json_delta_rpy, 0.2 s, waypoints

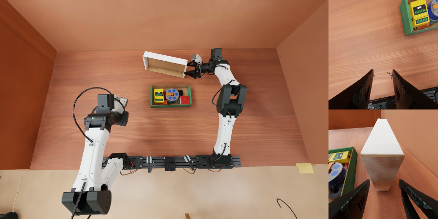R 555 -123 78, 24 87 -43, 96 -27 -1, 62. L 234 239 149, 33 -8 -94, -25 -97 -1, 40. Camera 39 25 878, 30 0 -95, -1 -100 0

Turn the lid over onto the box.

{"right": {"position": {"x": -1.1, "y": 0.7, "z": -1.5}, "rotation": {"roll": 0.0, "pitch": 0.8, "yaw": -0.3}, "grip": 0.67}, "left": {"position": {"x": 0.1, "y": 0.6, "z": 0.0}, "rotation": {"roll": -0.1, "pitch": 0.0, "yaw": 0.0}, "grip": 0.43}}
